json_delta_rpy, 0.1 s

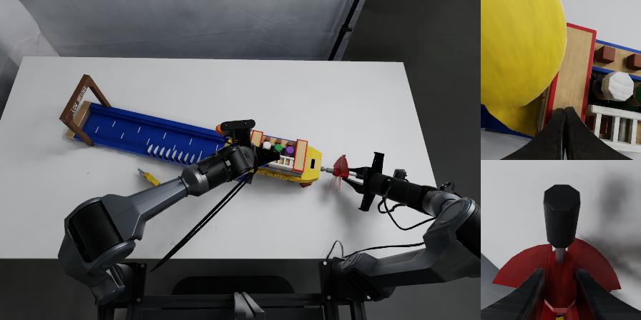R 274 -336 61, 52 54 -66, -84 20 -50, 23. L 305 -47 135, 44 -24 -86, -6 -97 24, 0. Camera -6 2 851, 38 -2 -92, -1 -100 2

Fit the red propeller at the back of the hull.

{"right": {"position": {"x": 0.6, "y": 2.5, "z": 0.2}, "grip": 0.00}}
